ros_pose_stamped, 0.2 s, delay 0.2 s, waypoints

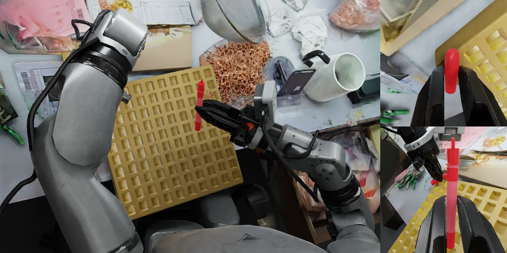R 244 -3 288, 45 85 -28, 69 -52 -50, 10. L 282 158 209, -15 -2 -99, -46 -88 9, 13. Camera 164 206 856, 8 -31 -95, -4 -95 31
right_pose: {position: {x: 0.2442, y: -0.0030, z: 0.2883}, orientation: {x: -0.770, y: -0.212, z: -0.410, w: 0.440}}
right_gripper: {position: 0.0102}
left_pose: {position: {x: 0.2823, y: 0.1576, z: 0.2094}, orientation: {x: 0.968, y: -0.239, z: -0.071, w: 0.028}}
left_gripper: {position: 0.0126}

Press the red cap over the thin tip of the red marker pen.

right_pose: {position: {x: 0.2441, y: -0.0050, z: 0.2863}, orientation: {x: -0.769, y: -0.226, z: -0.411, w: 0.434}}
right_gripper: {position: 0.0000}
left_pose: {position: {x: 0.2867, y: 0.1654, z: 0.2194}, orientation: {x: 0.970, y: -0.234, z: -0.067, w: 0.006}}
left_gripper: {position: 0.0000}
